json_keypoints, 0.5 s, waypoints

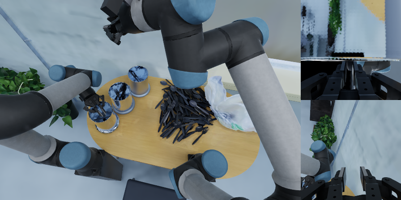R 298 104 670, 49 67 -56, 87 -32 37, 24. L 226 240 184, -67 -66 -34, 71 -71 -1, 10. Camera -109 -30 975, 48 2 -88, 5 -100 1
{"right": {"points": [239.0, 23.0, 736.9, 278.6, 110.6, 661.9, 316.9, 96.4, 678.4]}, "left": {"points": [305.7, 319.5, 225.6, 236.3, 229.4, 184.2, 215.0, 250.8, 184.4]}}

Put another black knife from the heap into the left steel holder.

{"right": {"points": [238.8, 22.4, 737.6, 278.2, 110.3, 662.7, 316.7, 96.2, 679.4]}, "left": {"points": [309.5, 323.4, 237.9, 247.4, 226.1, 196.4, 211.9, 261.6, 196.6]}}
